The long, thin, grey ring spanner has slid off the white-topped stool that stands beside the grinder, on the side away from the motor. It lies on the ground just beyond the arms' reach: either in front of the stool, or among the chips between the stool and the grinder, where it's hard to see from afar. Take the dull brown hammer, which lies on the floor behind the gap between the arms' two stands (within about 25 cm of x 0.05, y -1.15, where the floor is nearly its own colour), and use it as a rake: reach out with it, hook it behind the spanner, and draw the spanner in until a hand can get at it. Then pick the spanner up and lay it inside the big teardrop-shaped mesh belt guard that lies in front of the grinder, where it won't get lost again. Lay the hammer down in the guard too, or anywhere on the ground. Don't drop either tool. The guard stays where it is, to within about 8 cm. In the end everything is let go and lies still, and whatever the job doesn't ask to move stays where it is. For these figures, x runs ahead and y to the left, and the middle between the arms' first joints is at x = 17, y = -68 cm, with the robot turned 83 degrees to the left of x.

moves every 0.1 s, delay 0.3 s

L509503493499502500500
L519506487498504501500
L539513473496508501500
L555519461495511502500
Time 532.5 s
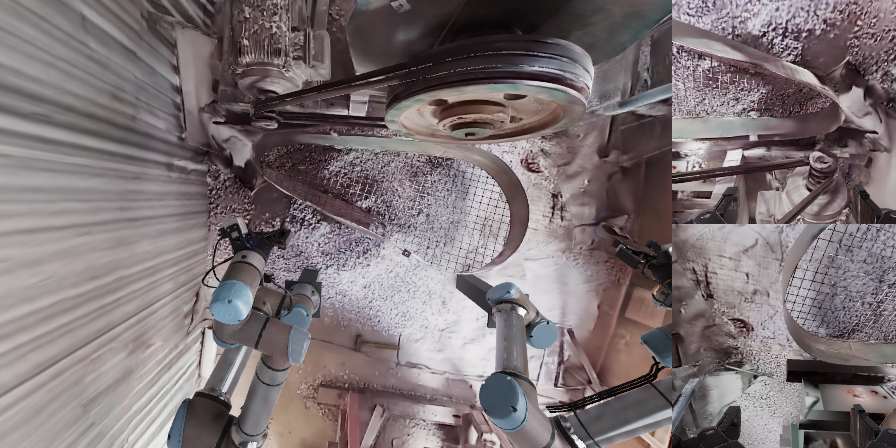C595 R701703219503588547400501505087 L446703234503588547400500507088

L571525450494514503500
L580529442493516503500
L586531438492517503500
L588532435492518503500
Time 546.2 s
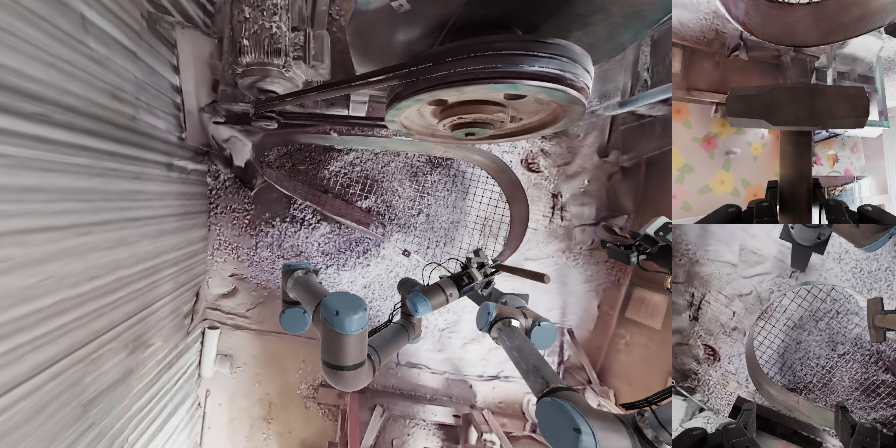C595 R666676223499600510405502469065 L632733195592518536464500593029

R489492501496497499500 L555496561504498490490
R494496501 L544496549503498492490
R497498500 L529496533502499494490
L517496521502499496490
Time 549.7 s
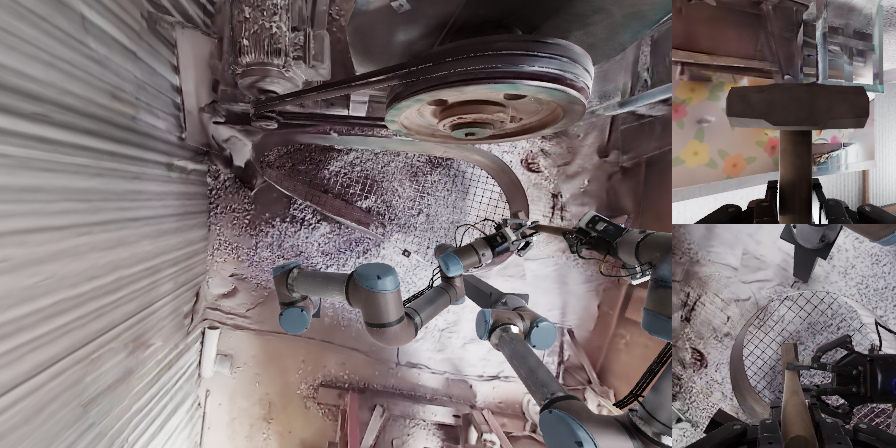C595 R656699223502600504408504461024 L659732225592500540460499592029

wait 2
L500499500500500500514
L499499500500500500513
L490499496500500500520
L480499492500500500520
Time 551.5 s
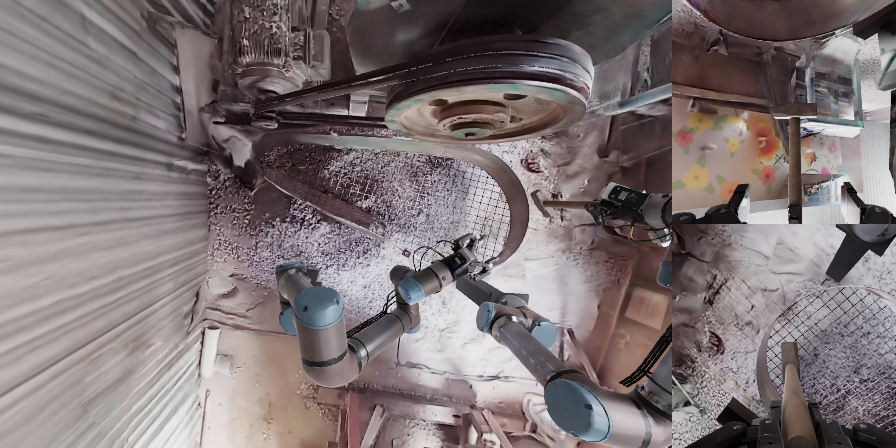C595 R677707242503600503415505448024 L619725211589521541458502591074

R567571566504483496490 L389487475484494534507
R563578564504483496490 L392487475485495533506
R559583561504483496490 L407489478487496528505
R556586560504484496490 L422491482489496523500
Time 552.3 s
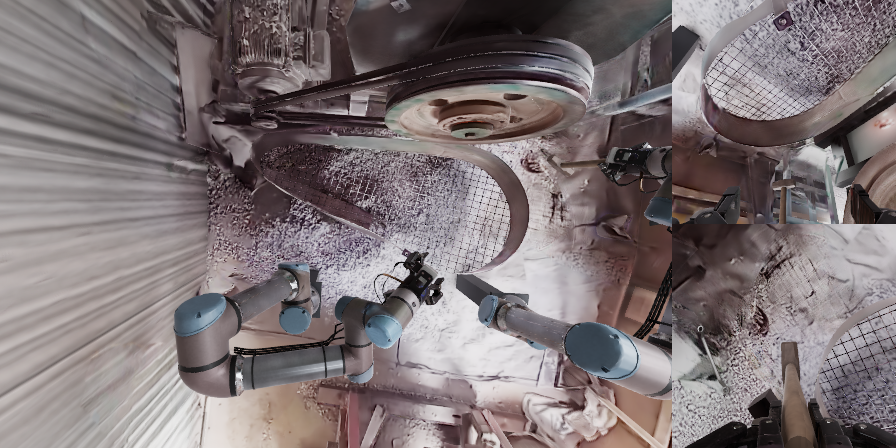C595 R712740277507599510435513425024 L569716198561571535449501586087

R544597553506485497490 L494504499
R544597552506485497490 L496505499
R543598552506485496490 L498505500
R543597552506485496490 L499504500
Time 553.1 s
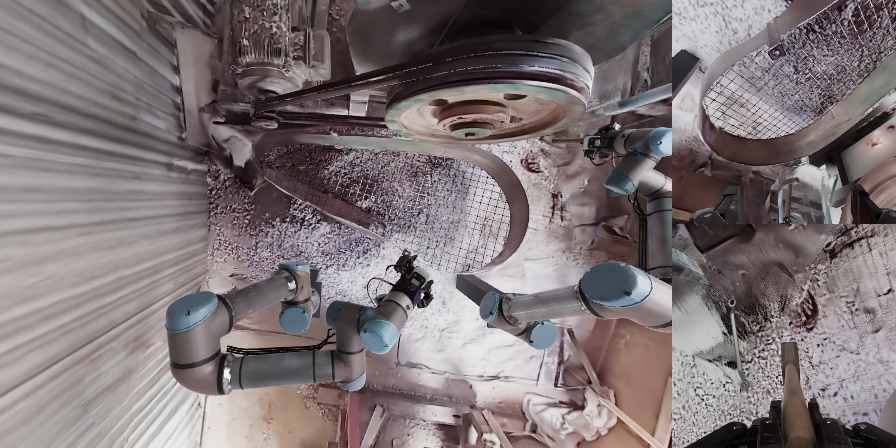C595 R733786303509597521457523413024 L562716196555576533448500586087

R530567537505489497490
R524553530504491498490
R517535521503494498490
R511521513502496499490
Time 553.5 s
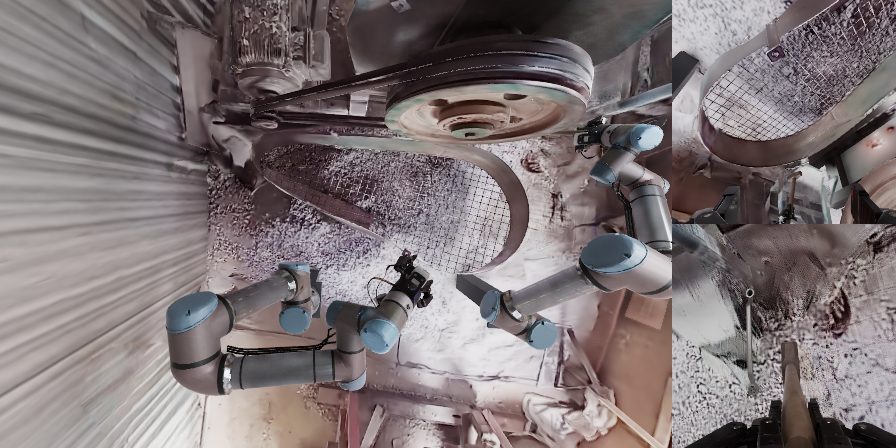C595 R742808315508596526468528409024 L562716196555577533448500586087

R506510508
R504504505
R502501504
R502499503
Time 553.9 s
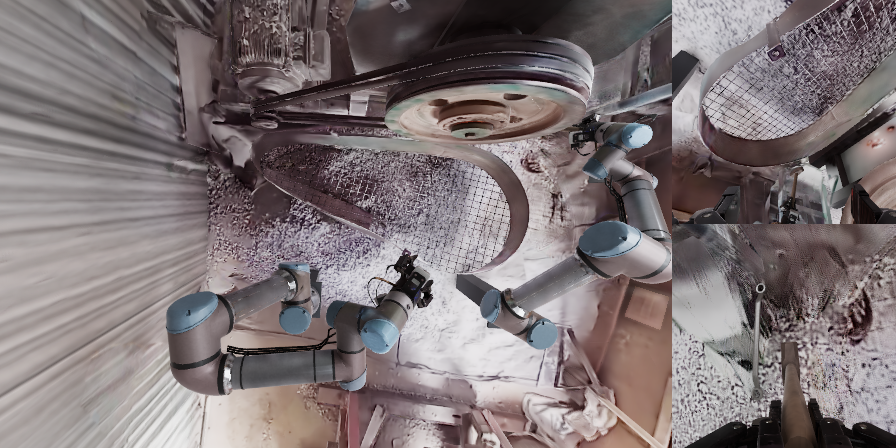C595 R747819320508595529474530408024 L562716196555577533448500586087

R501499502
R501498501
hold
hold
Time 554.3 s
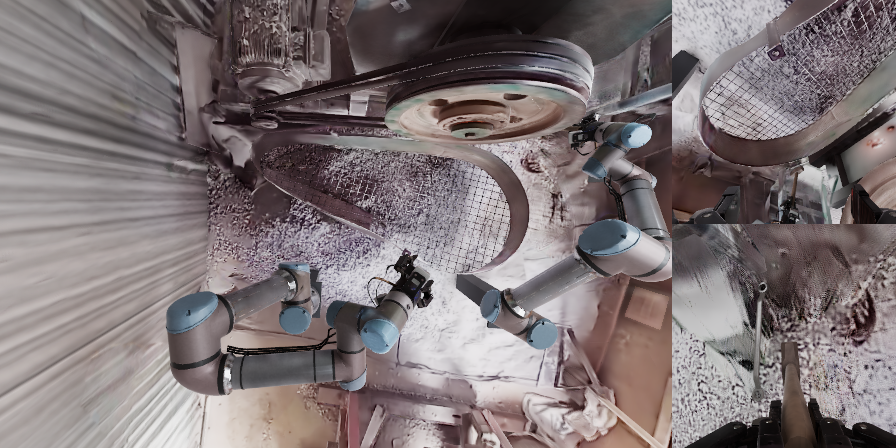C595 R747820321508595530475531408024 L562716196555577534448500586087

hold
R505510502504501498490
R510520504508501497490
R520543509517501495490
R529565513525501493490
R536575525528501492490
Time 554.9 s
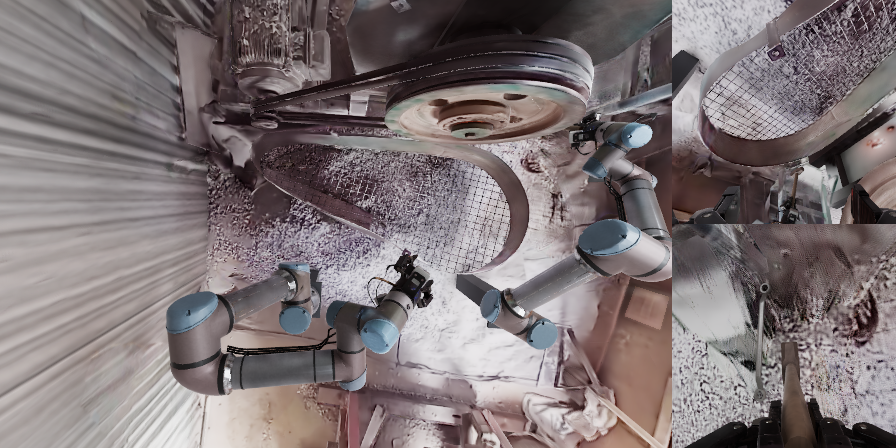C595 R748819322509595531475532409024 L562716196555577534448500586087

R540579535529501491490
R537570548523501493490
R535558561517501495490
R529549565510500497490
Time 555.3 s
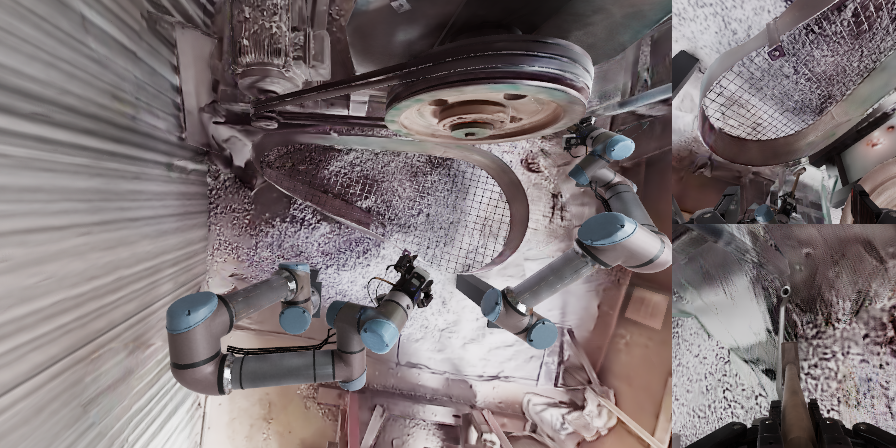C595 R755832326513587547476549416024 L562716196555577534448500586087

R525545566506500498490
R517544552
R509545538
R505545523
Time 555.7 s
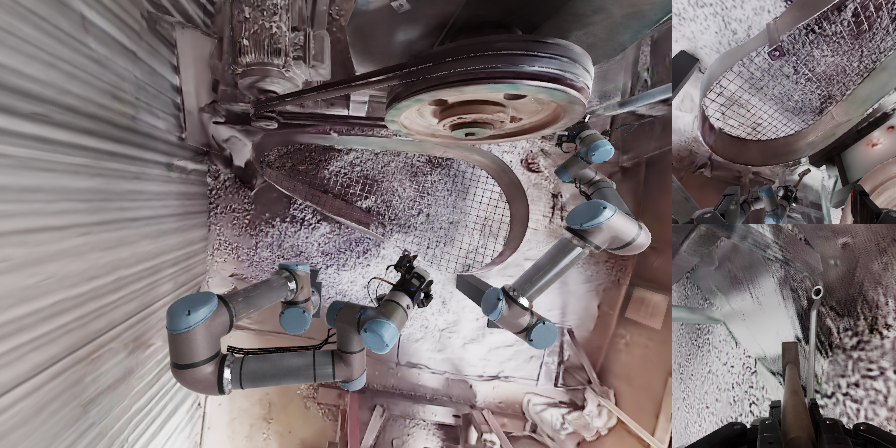C595 R764847339518578560478563425024 L562716196555577534448500586087

R502545513
R499542504
R497539497
R494529488
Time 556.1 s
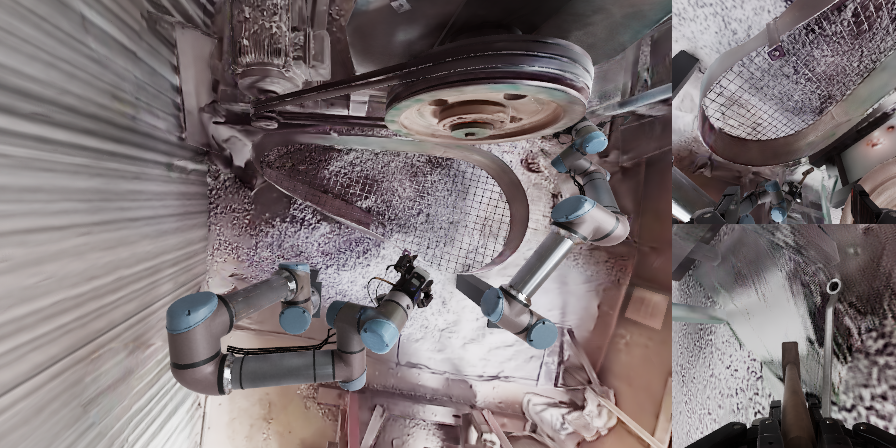C595 R767858350518576562479565427024 L562716196555577534448500586087

R492520480
R490512472
R489508465
R490501458
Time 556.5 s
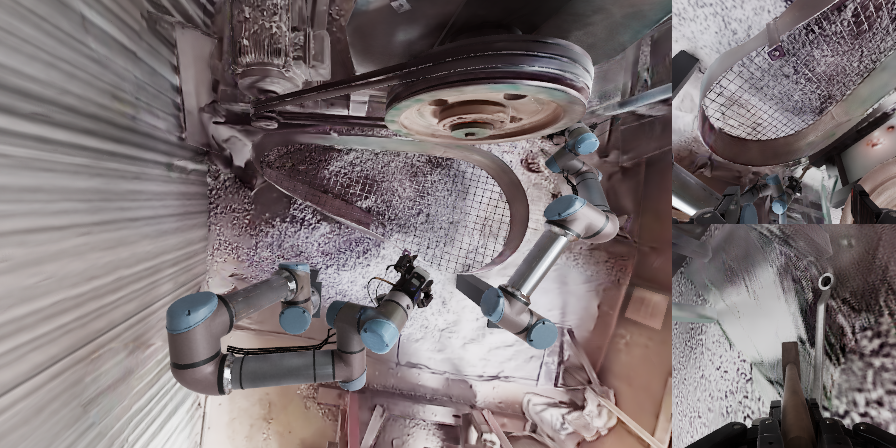C595 R767866350518576562479565427024 L562716196555577534448500586087

R488500451
R488500444
R487499439
R486499437
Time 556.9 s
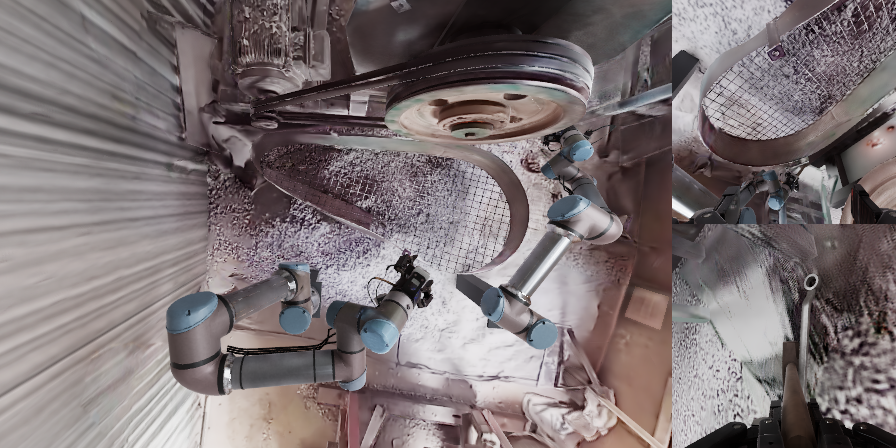C595 R764869342518576562479565427024 L562716196555577534448500586087

R486499435
R486499435
R486499435
R487499435
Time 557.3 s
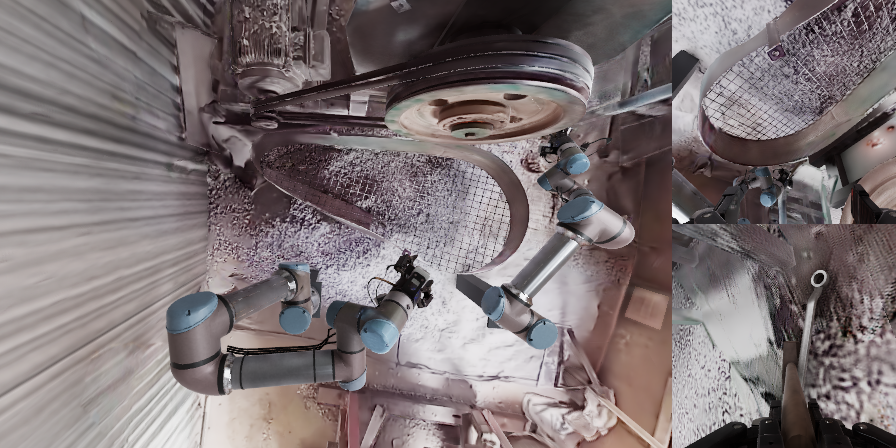C595 R762869328518576562479565427024 L562716196555577534448500586087

R487499435
R487500435
R486500435
R486500435
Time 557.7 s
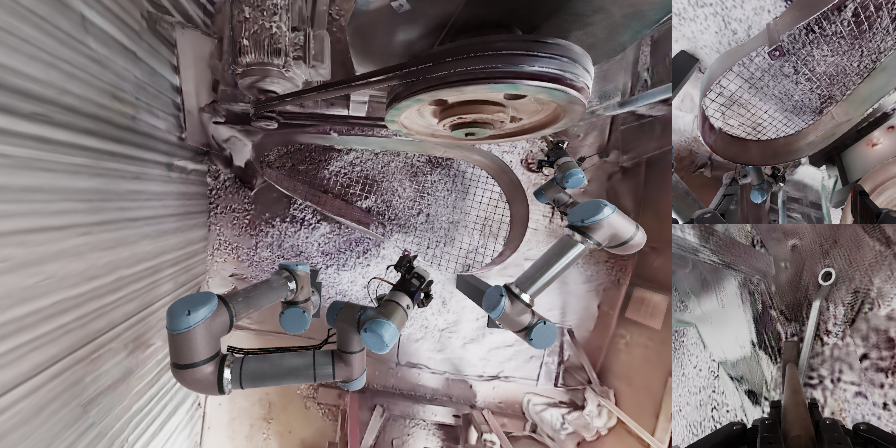C595 R759869313518576562479565427024 L562716196555577534448500586087

R486501434
R486501434
R486502434
R487494440
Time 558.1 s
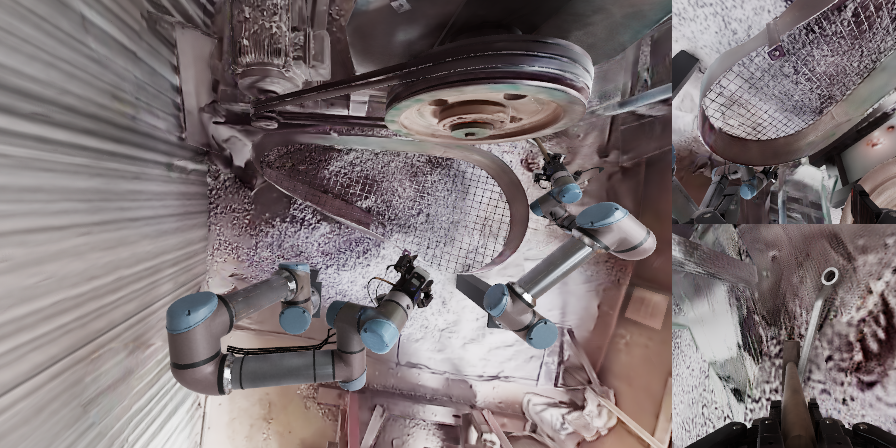C595 R756869297518576562479565427024 L562716196555577534448500586087

R488486447
R492462466
R497439484
R500434497
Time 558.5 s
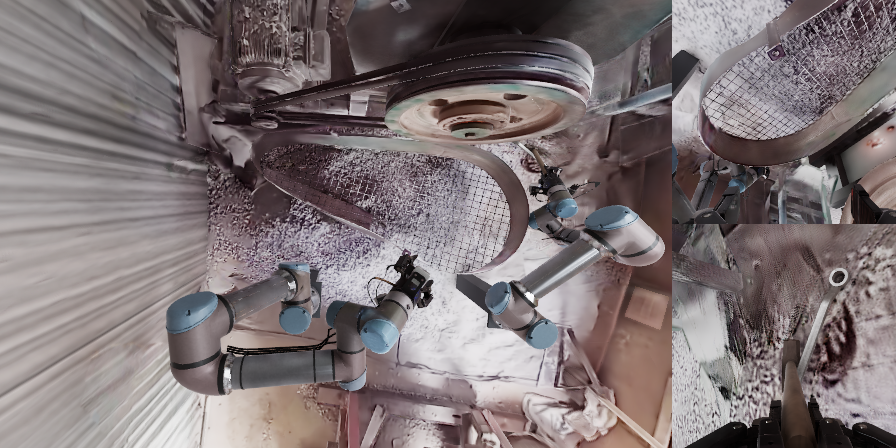C595 R753869282518576562479565427024 L562716196555577534448500586087

R501437503
R500455503
R499471502
R498484501
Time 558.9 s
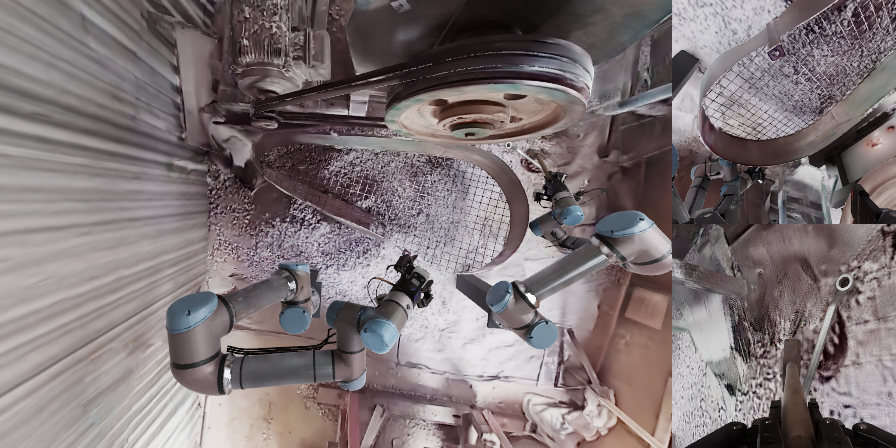C595 R753858276519576562479565427024 L562716196555577534448500586087

R498492501
R498497500
hold
R499502500
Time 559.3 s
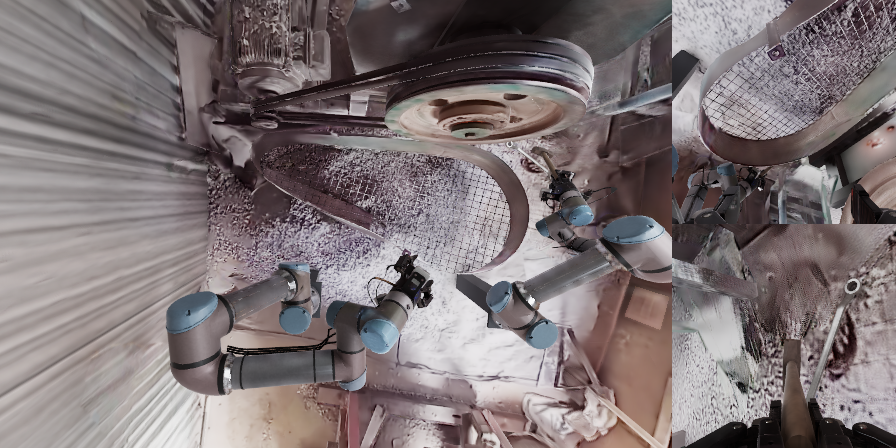C595 R753849277519576562479565427024 L562716196555577534448500586087

R500503500
R500503500
R501503500
R510506495501502499490
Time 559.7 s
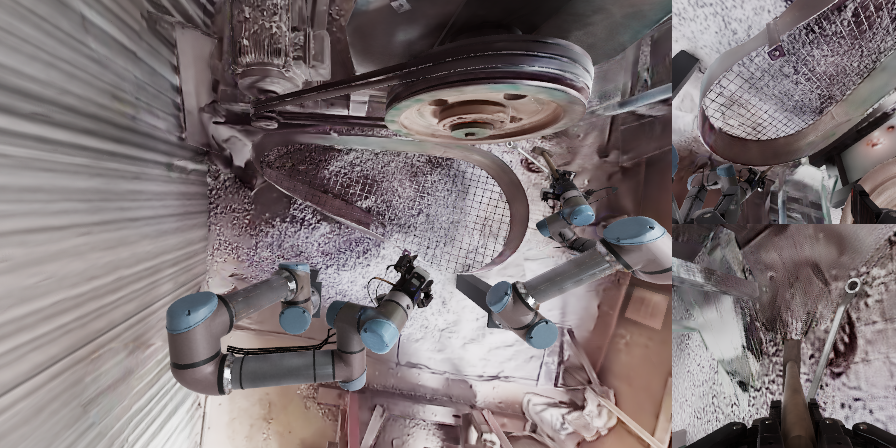C595 R753848277518576562479565427024 L562716196555577534448500586087

R520507491503503498490
R540512481507507496490
R558516472510510494490
R574520464514513493490
R585523458516514491490
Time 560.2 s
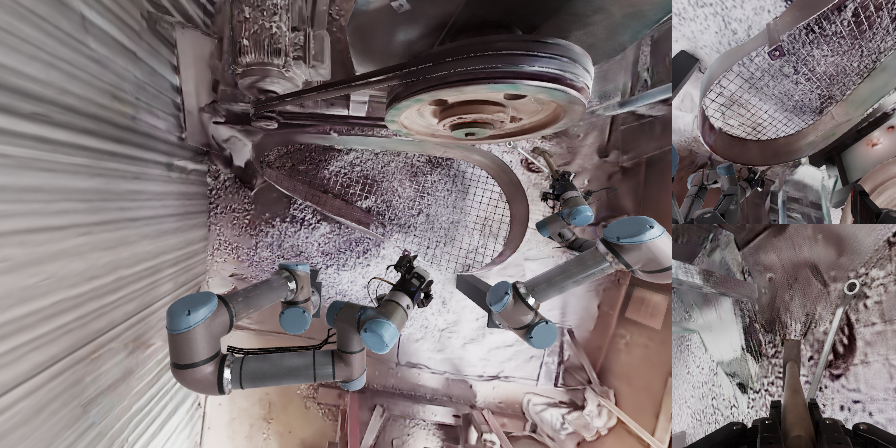C595 R754849276519576562478565427024 L562716196555577534448500586087

R591525454517516491490
R594527452518516490490
R593534452518517490490
R592541452518517489490
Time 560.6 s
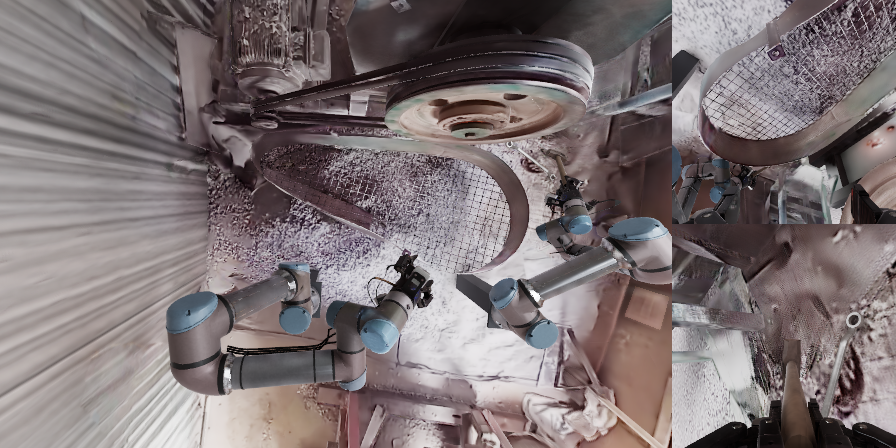C595 R770854269529568567475573437024 L562716196555577534448500586087

R583555456517516490490
R576566460517516490490
R563576466516514491490
R554583470515513491490
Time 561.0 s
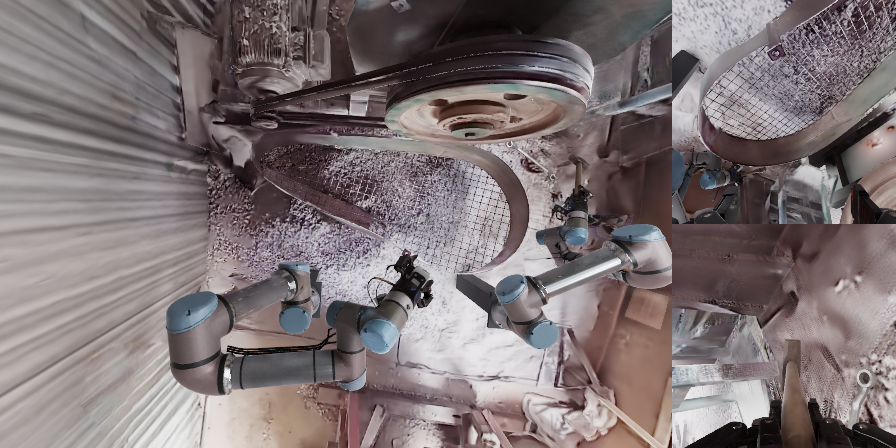C595 R793862258544554571474584452024 L562716196555577534448500586087

R540576477512511493490
R528568483509508495490
R517552489505505497490
R510539493503503498490
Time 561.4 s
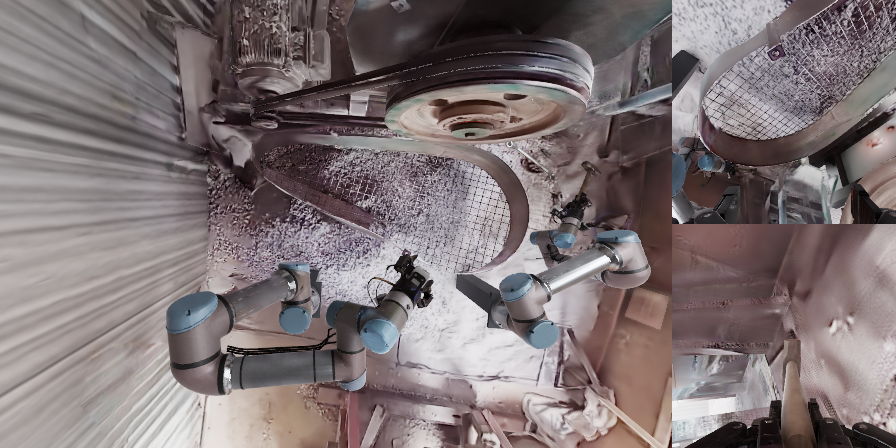C595 R810880250556541572476591467024 L562716196555577534448500586087

R506525496501502499526
R504516498501501499526
R503509498500501500531
R502505499500500500531
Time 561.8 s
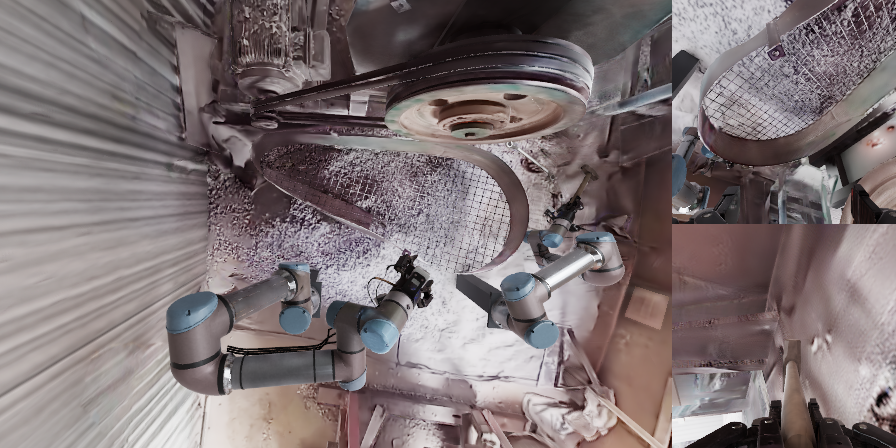C595 R815894247561535571477594474024 L562716196555577534448500586087

R499509496498500502528
R496513493496500504512
R493518490494500506500
R491521488492500508500
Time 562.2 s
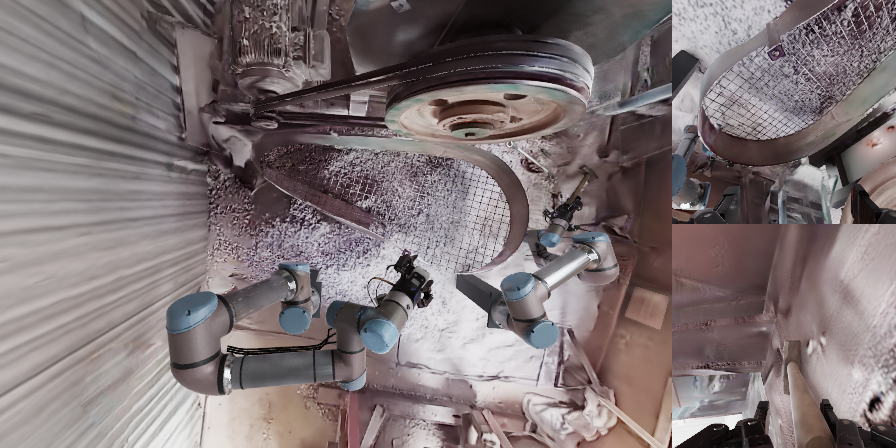C595 R815896247562534571478594474049 L562716196555577534448500586087

R491521487491500508500
R491521487491501509500
R490522486490501509500
R490522486490501509500
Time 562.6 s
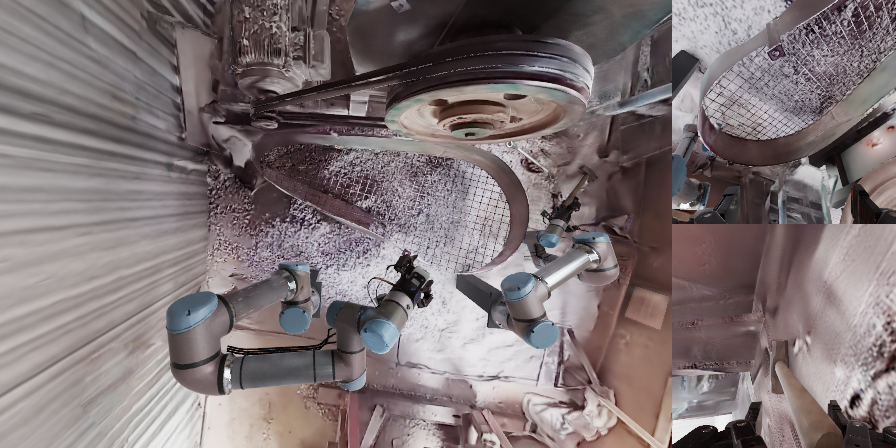C595 R813900245560539569474592470056 L562716196555577534448500586087

R488521485490500509500
R487520484490500508500
R485515482491500508500
R484511479492500507500
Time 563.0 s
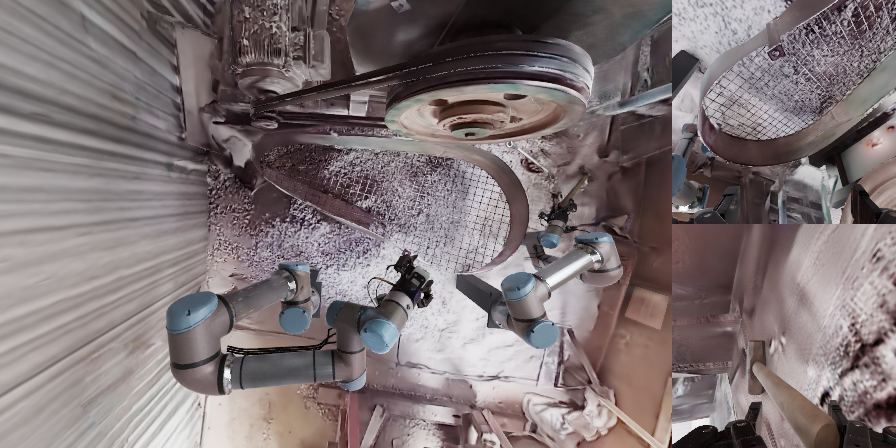C595 R811906242558549566468587463056 L562716196555577534448500586087

R482506477493500507500
R481503476494500506500
R481500476494500505500
R481499477495500505500
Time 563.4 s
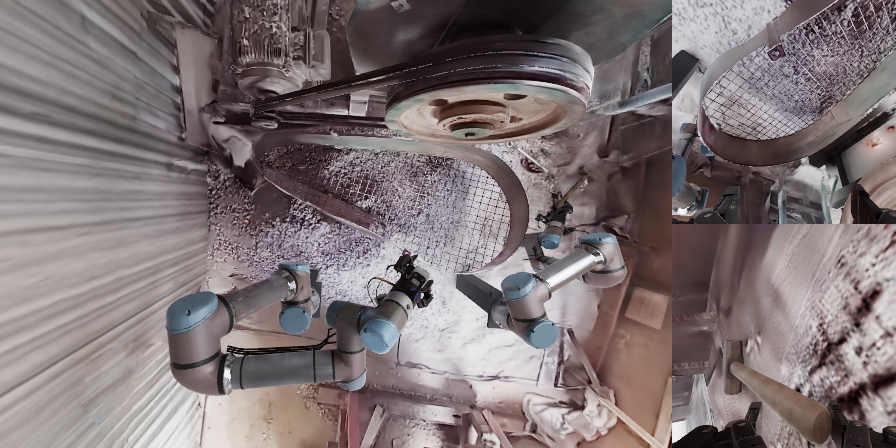C595 R807910238554557562463582457056 L562716196555577534448500586087

R486499483496500504500
R491499488497500503500
R495499493
R498499496
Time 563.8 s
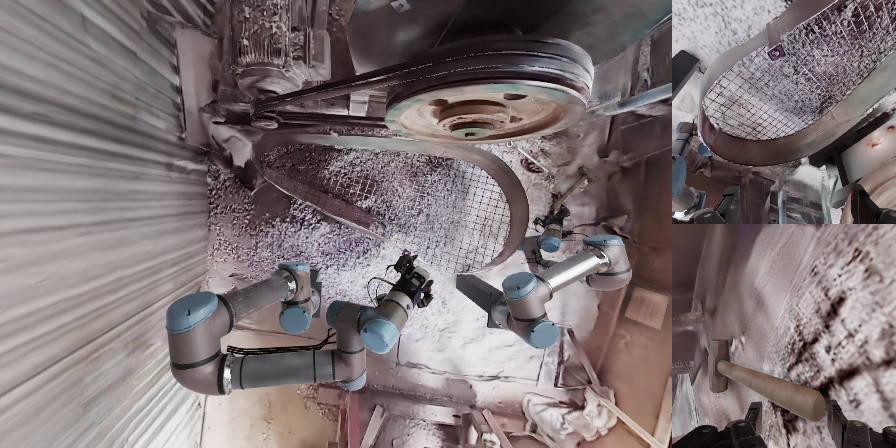C595 R802910232552562559459578453056 L562716196555577534448500586087

R500500497
R500500498
hold
hold
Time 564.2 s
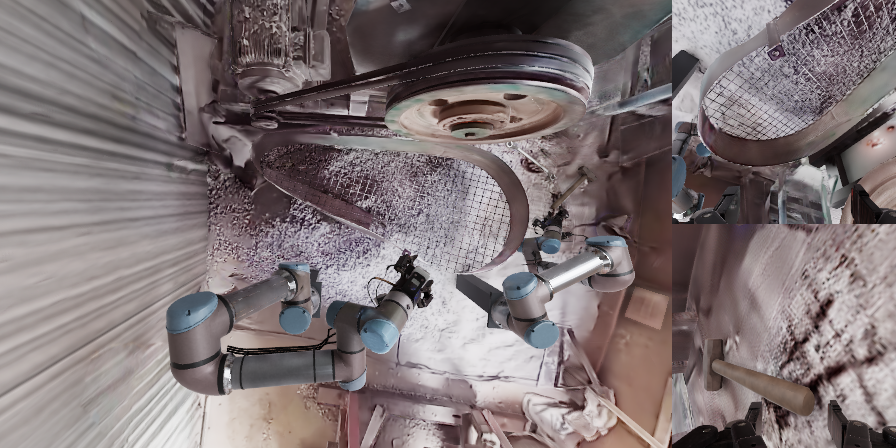C595 R801910231551564558458577452056 L562716196555577534448500586087

hold
hold
R500488500499500501500
R500477500498500502500
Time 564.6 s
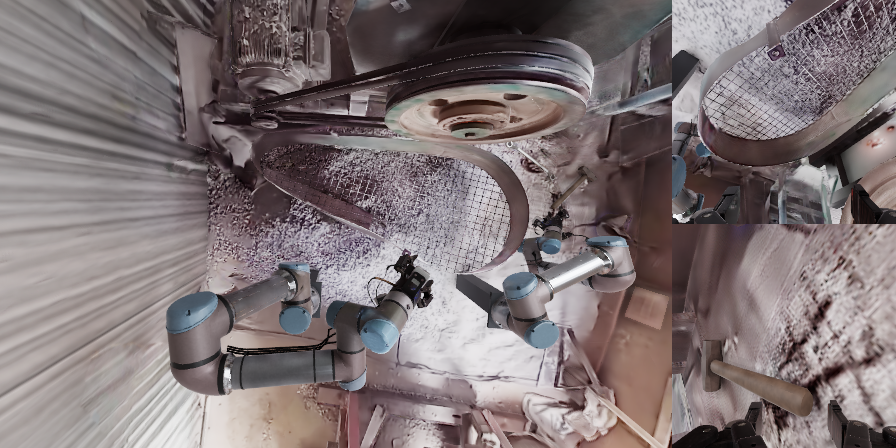C595 R801910230550565557457576451056 L562716196555577534448500586087

R499452502495499505500
R498431504493498507500
R488423523488496512500
R478421542484495516500
R465439565481494519500
R456456582478494522500
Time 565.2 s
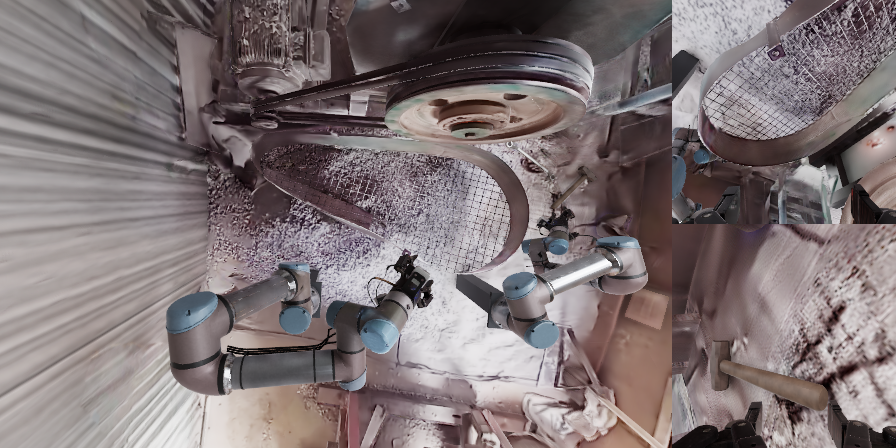C595 R801903230548567556455574449056 L562716196555577534448500586087

R449472593477493523500
R446482600477493523500
R446487604477493523500
R445490606477493522500
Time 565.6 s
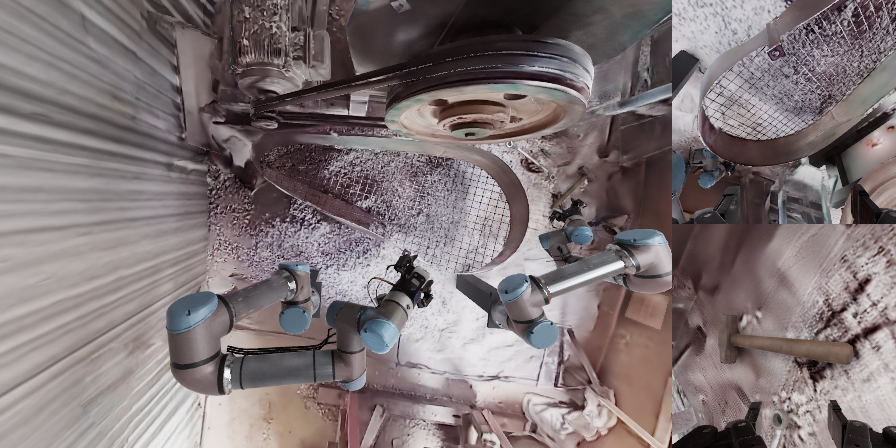C595 R795885243534582546447557437056 L562716196555577534448500586087

R446497606477493522500
R446503606477493522500
R453523595480494519500
R459543583483495517500
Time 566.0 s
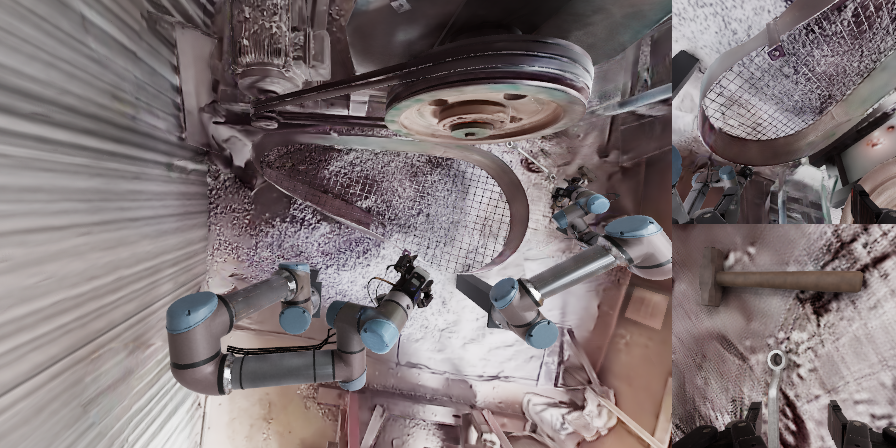C595 R782882267514594530443532425056 L562716196555577534448500586087

R468550562487497512500
R477551545491498508500
R485538528494499505500
R490526516497499503500
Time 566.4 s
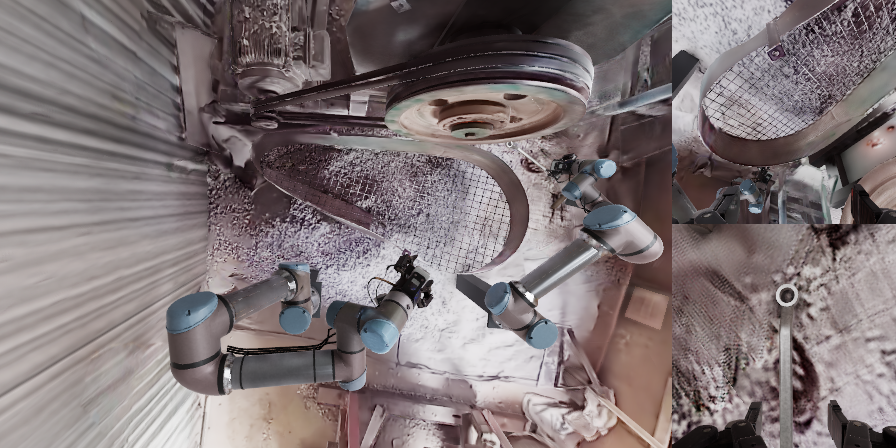C595 R771887291497599513443509418056 L562716196555577534448500586087

R494516508
R496509504
R497505502
R498504502
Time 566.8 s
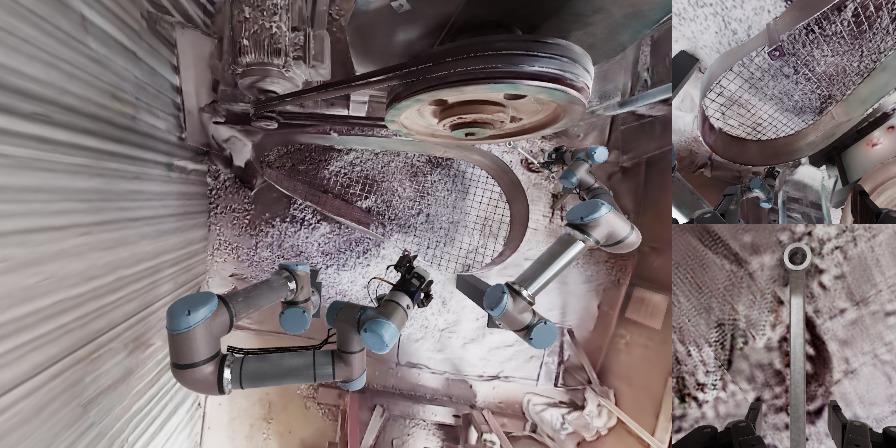C595 R767896299491599507444501417056 L562716196555577534448500586087

R498503501
R499502501
hold
hold
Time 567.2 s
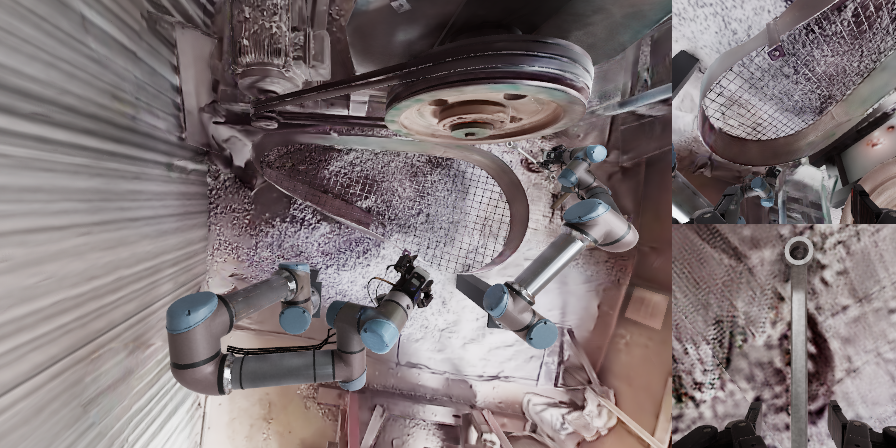C595 R767897300491599507444500417056 L562716196555577534448500586087

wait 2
R499506499
R498513499499501499500
R497524498
R496533498499501498500
R496535499
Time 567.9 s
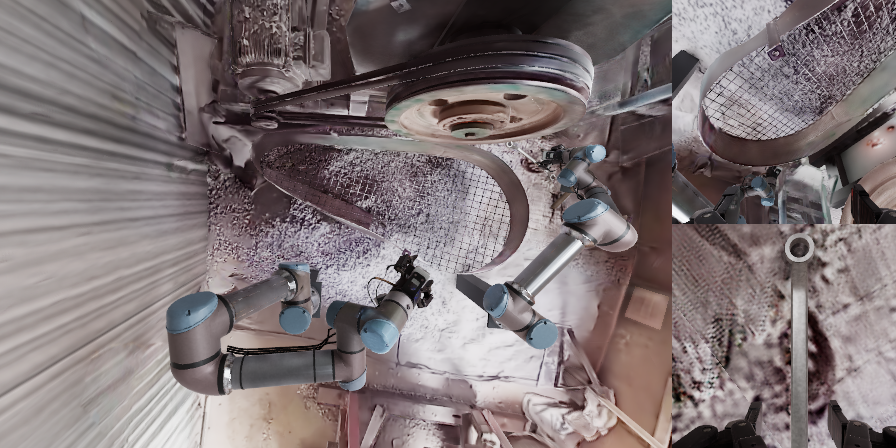C595 R766898300491599507444500417056 L562716196555577534448500586087

R496535500499501498500
R497531500
R498528501
R499519501500501499460
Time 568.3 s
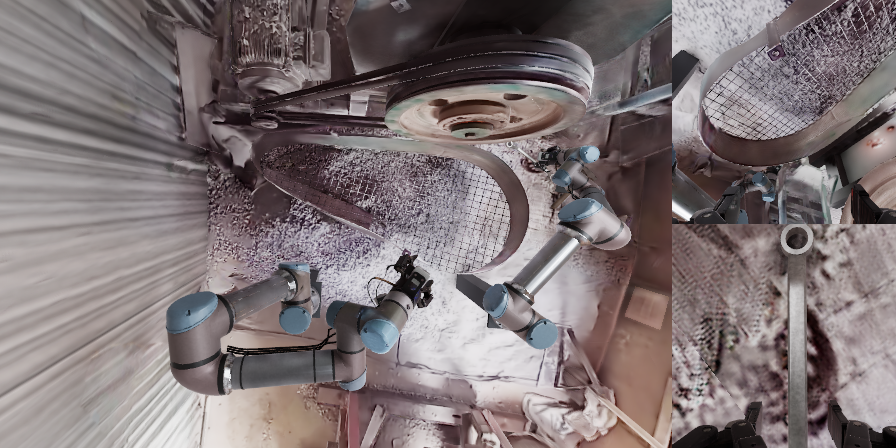C595 R765905299492599506444500417056 L562716196555577534448500586087

R500512500500500500460
R500506500500500500460
R500503500
R500502500500500500460
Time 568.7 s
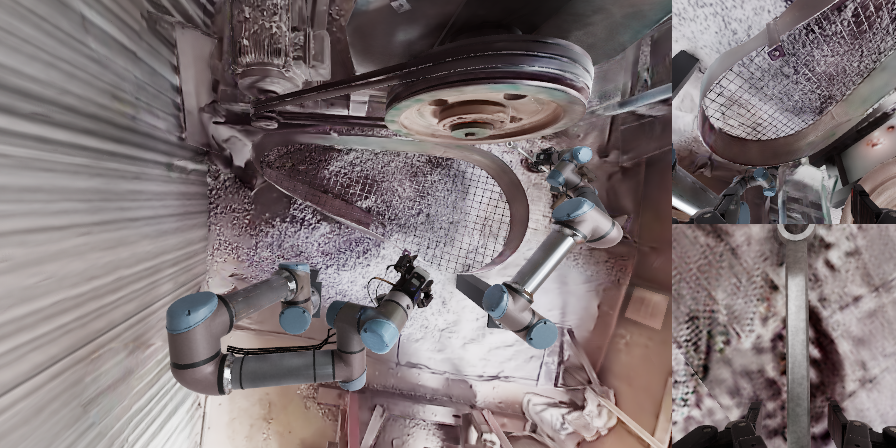C595 R765912299493600506443501418056 L562716196555577534448500586087

R500501500500500500472
R500501500500500500480
R500501500500500500480
R500489499500500500480
